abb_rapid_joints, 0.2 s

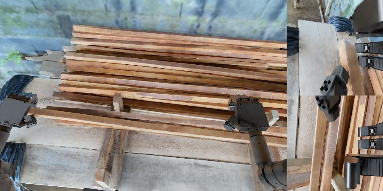R joints -98 70 -141 126 113 53 60, 472 -278 217, 14 12 -98, -90 42 -8, 59, tips -59 -58 142, -74 -125 141, -51 -145 140, -6 -90 63. L joints -64 -73 -137 87 -129 -49 -62, 420 616 162, 13 2 -99, 91 38 13, 27, tips -56 92 117, -62 130 122, -34 143 124, -11 105 32. Camera 48 53 1041, 51 6 -86, 12 -99 0
T_ROB_R: MoveAbsJ [-98.0,70.2,-141.3,126.4,113.0,53.4,59.8], vmax, fine, tool0;
T_ROB_R: g_MoveTo 59.4;
T_ROB_R: Set_thumb [-58.7,-57.8,141.8];
T_ROB_R: Set_index [-74.4,-125.3,141.0];
T_ROB_R: Set_middle [-51.2,-145.1,139.7];
T_ROB_R: Set_ring [-5.6,-89.8,63.2];
T_ROB_L: MoveAbsJ [-64.1,-72.8,-137.5,87.2,-128.8,-49.1,-62.3], vmax, fine, tool0;
T_ROB_L: g_MoveTo 27.3;
T_ROB_L: Set_thumb [-55.7,91.8,117.1];
T_ROB_L: Set_index [-62.4,130.3,122.4];
T_ROB_L: Set_middle [-34.4,142.5,123.7];
T_ROB_L: Set_ring [-11.1,104.8,32.2];

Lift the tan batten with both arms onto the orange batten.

T_ROB_R: MoveAbsJ [-96.4,69.8,-140.4,125.0,114.8,52.8,60.3], vmax, fine, tool0;
T_ROB_R: g_MoveTo 62.1;
T_ROB_R: Set_thumb [-58.7,-57.9,141.8];
T_ROB_R: Set_index [-74.2,-124.8,140.8];
T_ROB_R: Set_middle [-51.0,-144.6,139.5];
T_ROB_R: Set_ring [-5.6,-90.0,63.9];
T_ROB_L: MoveAbsJ [-65.2,-73.4,-137.0,84.4,-129.9,-50.7,-59.3], vmax, fine, tool0;
T_ROB_L: g_MoveTo 0.0;
T_ROB_L: Set_thumb [-55.8,91.6,117.6];
T_ROB_L: Set_index [-62.2,129.8,122.2];
T_ROB_L: Set_middle [-34.2,141.9,123.5];
